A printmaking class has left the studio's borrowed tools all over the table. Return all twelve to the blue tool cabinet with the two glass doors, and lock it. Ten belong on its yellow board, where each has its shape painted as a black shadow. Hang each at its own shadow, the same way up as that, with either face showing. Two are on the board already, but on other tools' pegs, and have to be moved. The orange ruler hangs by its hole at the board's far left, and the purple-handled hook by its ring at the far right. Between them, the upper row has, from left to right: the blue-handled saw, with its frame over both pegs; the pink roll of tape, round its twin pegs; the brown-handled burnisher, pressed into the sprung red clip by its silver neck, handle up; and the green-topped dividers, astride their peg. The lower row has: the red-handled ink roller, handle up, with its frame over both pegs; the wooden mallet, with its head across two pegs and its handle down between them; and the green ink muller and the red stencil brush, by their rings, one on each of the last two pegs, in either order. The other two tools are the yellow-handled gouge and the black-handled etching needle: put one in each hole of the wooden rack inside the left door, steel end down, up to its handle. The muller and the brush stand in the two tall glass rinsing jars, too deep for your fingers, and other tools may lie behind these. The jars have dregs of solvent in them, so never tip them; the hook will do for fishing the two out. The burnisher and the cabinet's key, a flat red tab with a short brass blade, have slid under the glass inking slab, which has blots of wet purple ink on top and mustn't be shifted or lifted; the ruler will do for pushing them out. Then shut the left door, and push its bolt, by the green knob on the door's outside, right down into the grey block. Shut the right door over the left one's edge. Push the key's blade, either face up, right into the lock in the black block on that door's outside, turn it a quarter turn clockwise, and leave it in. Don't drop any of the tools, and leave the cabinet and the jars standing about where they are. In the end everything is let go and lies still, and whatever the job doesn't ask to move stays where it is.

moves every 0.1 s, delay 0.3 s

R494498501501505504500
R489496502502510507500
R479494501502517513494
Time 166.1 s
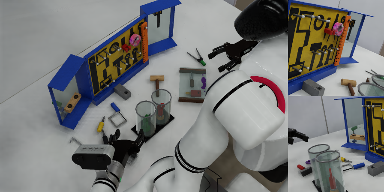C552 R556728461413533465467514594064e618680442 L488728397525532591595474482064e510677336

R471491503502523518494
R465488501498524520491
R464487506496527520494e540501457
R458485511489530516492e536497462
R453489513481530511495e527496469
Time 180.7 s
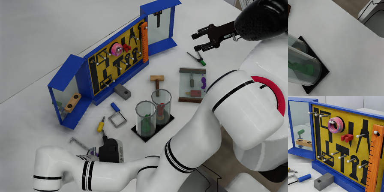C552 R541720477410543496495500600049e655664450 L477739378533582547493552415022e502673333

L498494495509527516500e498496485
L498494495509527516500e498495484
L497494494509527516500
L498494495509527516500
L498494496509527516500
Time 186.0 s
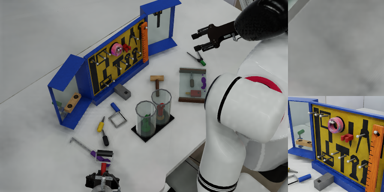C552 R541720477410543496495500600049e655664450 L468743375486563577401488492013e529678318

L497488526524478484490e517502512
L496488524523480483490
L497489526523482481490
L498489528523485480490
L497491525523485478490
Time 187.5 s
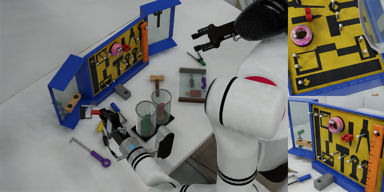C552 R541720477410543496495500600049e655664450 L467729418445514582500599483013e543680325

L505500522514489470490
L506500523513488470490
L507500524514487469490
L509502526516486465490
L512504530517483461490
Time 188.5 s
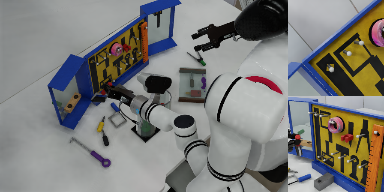C552 R541720477410543496495500600049e655664450 L472729440437540567577544547014e533681333

L501503516511488487490
L501500513509493493490
L500501506504497497490
L500499503
hold
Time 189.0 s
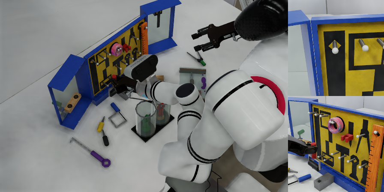C552 R541720477410543496495500600049e655664450 L474732450437549560569500573013e521681347

hold
hold
L497498501499501499490
L495497503
L492498506
L492501509e477491511
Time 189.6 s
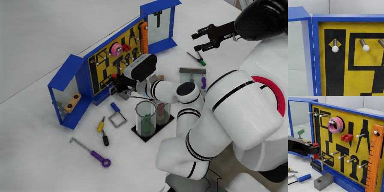C552 R541720477410543496495500600049e655664450 L474732451437549560570501572014e519680349

L491502510e473489513
L486499510
L491502508
L495505506
L498503503e490494505
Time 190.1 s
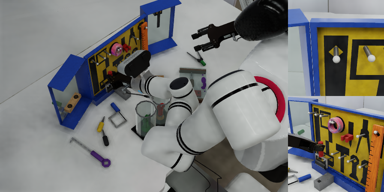C552 R541720477410543496495500600049e655664450 L469732454437550560570500572014e512677353

L500500502e490495503
hold
hold
hold
hold
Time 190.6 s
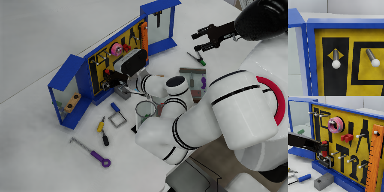C552 R541720477410543496495500600049e655664450 L468733456438549561570500572014e509675356

L500500500500501499514
L500500500500501499510
L500500499500500500507
Le495497503
Le495497503
L498498501
hold
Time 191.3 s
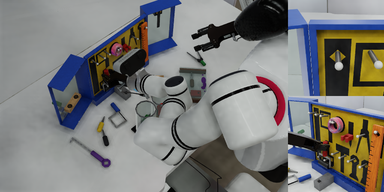C552 R541720477410543496495500600049e655664450 L468734456438550561570499572022e508675356

hold
R497502496495503497500 L507498494
R494505493489505494500 L513495488
R490507489484509489490 L517495479499502500500
R487509487479513485490 L519494474499504499500e487498474
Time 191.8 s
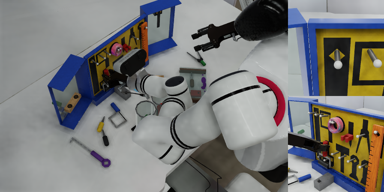C552 R540721476410544496498505600049e653660454 L469733455438550561570499571022e507674353

R485506487480514484486 L517492462498511499500e472489454
R483505493482516484491 L515491453498518499500
R478499497484518485488 L506494443498521499500
R473498495482520485492 L504494441499523500500
R474502484480520485495 L501495440500525502500
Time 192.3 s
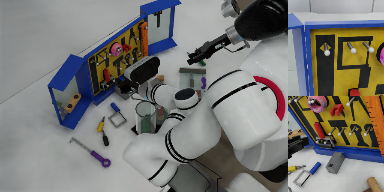C552 R536730464425565492530544585033e639642474 L481727442452551571582498557022e501670336

R479508477478523484500 L502488459505521503500
R489507484486515489500 L500504459499515503500
R488506483487515489500 L500517460495512504500e490472486
R493505491491511492500 L504510466498513504500e460458509
R488505484489513490500 L504490469505522506500
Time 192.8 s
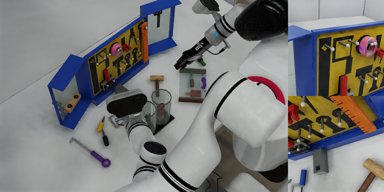C552 R527732459441580493567553552025e607626483 L484721420482546587597495523022e493651306

R487510484486522485500 L501491471506520506500
R483509476484524484500 L499494478504515506500e494491503
R488507480488517488500 L503496492503507502500e505501494
R491505485492513491500 L501501495
R496503493496506495500e498514497 L502501499
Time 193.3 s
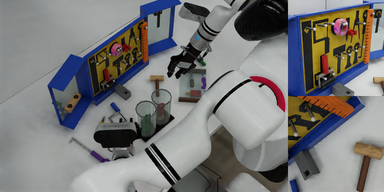C552 R521737452459591490590542513025e592625479 L486723403504542591600499496022e484639307

R499500495e505511502
R505504501
R502502501
hold
hold
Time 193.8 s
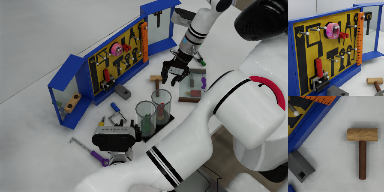C552 R519738449465593488593536500025e586627476 L486724402505542591600500495022e485639306

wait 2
R496504506
R493509512
R491517519
R489522523e506538494
R491526517e505541490
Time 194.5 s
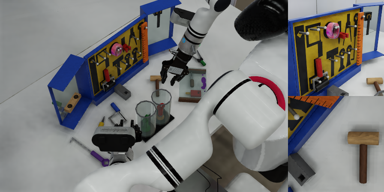C552 R517740452464593488593536501025e587631475 L486724402505542591600500495022e485639306

R498531510
R498525500
R496519496
R497516495499500500494
R498515496500500500494
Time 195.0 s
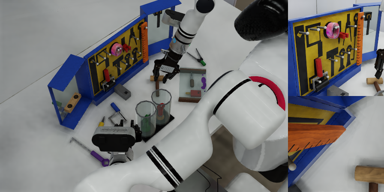C552 R512751461464593488593536500025e587645471 L486724402505542591600500495022e485639306

R498513497500500500493
R497512497499500500495
R498507498
R501503496
R501501498500500500484
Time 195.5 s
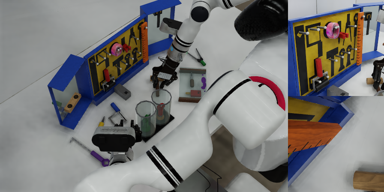C552 R510759461464593488593536501017e584651466 L486724402505542591600500495022e485639306

R501501499500500500484
R501500501501500500489
R501500501500500500489
R501500501500500500489
hold
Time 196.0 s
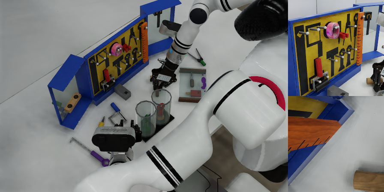C552 R510759460464593488593536499012e584652464 L486724402505542591600500495022e485639306

hold
hold
hold
R500491500
R500481500
